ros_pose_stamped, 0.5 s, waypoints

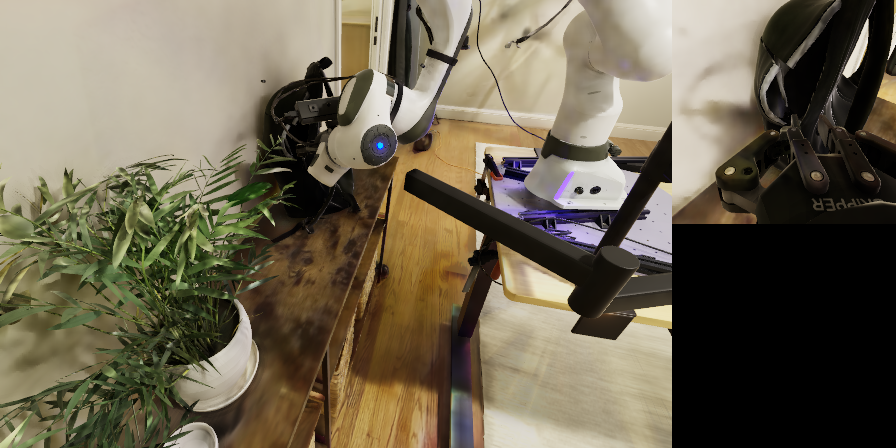R 614 75 271, 60 -69 -40, -76 -65 -1, 28. Camera 340 848 656, 20 -76 -62, -97 -26 0
pose: {position: {x: 0.6140, y: 0.0750, z: 0.2710}, orientation: {x: 0.758, y: -0.354, z: 0.500, w: 0.224}}
gripper: {position: 0.0280}

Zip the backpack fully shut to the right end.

pose: {position: {x: 0.6109, y: 0.0761, z: 0.2141}, orientation: {x: 0.692, y: -0.283, z: 0.615, w: 0.249}}
gripper: {position: 0.0214}
